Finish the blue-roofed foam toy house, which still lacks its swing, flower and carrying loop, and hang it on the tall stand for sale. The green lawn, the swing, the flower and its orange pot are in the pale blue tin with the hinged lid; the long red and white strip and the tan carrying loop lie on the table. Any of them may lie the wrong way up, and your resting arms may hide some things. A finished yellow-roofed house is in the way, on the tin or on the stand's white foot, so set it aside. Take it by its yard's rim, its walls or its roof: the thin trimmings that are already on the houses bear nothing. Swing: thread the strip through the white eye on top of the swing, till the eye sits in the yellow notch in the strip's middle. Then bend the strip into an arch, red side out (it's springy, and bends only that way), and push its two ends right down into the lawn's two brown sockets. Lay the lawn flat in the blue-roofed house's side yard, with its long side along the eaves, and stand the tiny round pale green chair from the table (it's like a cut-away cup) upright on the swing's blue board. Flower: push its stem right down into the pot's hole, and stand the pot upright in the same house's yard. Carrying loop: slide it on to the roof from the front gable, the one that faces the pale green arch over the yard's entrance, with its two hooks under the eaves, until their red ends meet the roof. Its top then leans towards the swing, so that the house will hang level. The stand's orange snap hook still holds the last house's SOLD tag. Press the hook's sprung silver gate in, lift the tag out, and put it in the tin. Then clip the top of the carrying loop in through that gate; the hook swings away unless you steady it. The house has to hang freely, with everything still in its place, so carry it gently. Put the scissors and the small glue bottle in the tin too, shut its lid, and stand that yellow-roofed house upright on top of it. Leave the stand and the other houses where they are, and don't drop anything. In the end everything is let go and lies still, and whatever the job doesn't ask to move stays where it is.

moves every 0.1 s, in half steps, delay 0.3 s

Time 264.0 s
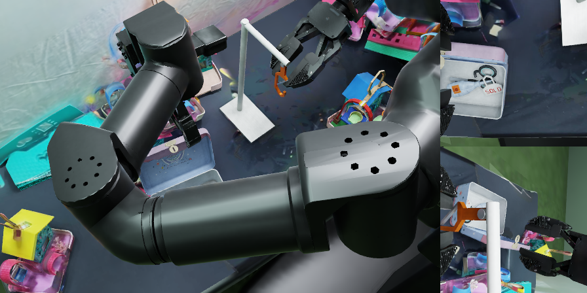C563 R531705395435550443436505577024e625609450 L483717369517597482550476417043e468639301

L494512513501506504500
L496510511501504504500
L495510509501504504500
L496508511502506502500
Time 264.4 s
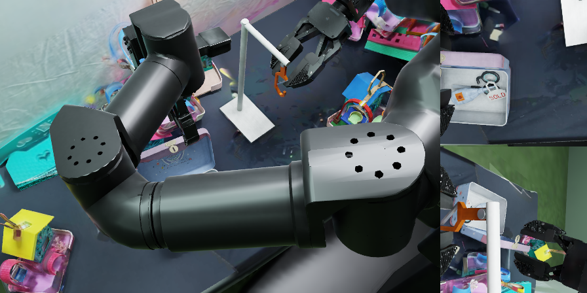C563 R531705395435550443436505577024e625609450 L482720371513597480546476414043e468637305

L496508511502506502500e498486513
L495506509e498484511
L495502507
L497502505
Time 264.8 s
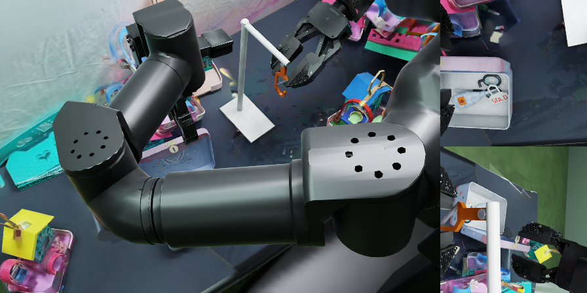C563 R531705395435550443436505577024e625609450 L482721372511597479543476413043e468637307

L499502504
L499502506
L499502506
L499502504
